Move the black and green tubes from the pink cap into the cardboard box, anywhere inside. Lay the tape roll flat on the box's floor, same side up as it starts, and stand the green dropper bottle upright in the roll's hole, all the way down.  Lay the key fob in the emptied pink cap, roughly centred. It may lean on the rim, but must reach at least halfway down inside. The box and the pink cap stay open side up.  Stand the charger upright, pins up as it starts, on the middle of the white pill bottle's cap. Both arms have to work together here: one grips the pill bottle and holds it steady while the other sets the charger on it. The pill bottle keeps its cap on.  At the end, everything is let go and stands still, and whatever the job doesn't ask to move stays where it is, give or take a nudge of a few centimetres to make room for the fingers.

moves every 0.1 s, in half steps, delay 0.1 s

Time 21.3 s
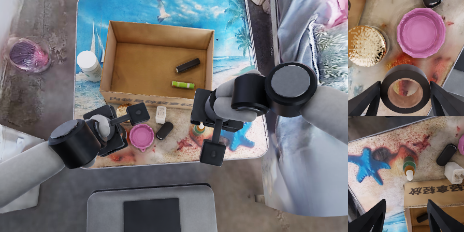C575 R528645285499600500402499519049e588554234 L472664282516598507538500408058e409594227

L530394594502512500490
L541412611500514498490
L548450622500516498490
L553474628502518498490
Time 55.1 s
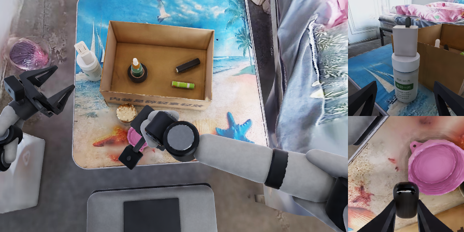C575 R494673281499600498421500561025e570592243 L437661316572503569569501428069e413617206

R429476483483492517490
R459508485489496507490
R483526491496498504490
R494516498
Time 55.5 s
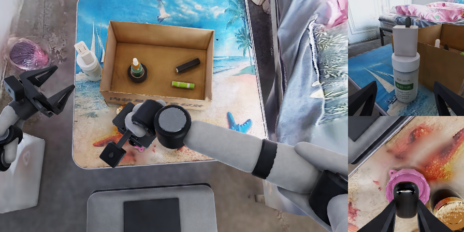C575 R484673278491599489419499559025e567594244 L437661316572503569569501428069e413617206

R496500502
R496492506
R496492506
R498492504
R498494502
R498494504
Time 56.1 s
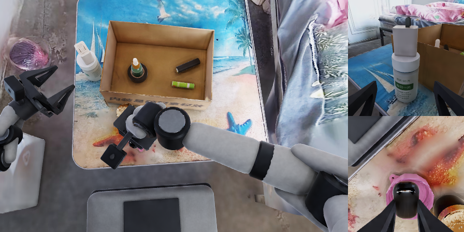C575 R484674278491599489419499558025e567595244 L437661316572503569569501428069e413617206

R500496504
hold
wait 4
R498514506
R497528510
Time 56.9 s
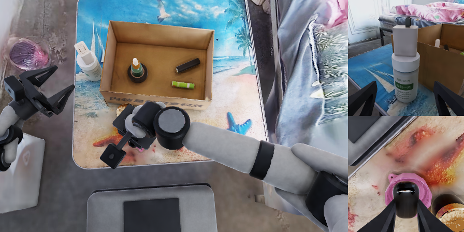C575 R484674279491599490418498558025e566595244 L437661316572503569569501428069e413617206

R503534512
R505530508
R506528504
R504526502
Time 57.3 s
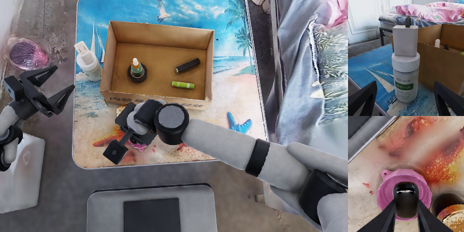C575 R485679282491599491418498558025e565597244 L437661316572503569569501428069e413617206

R500518498
R498510496
R498504496496502500514
R500506496496502500509
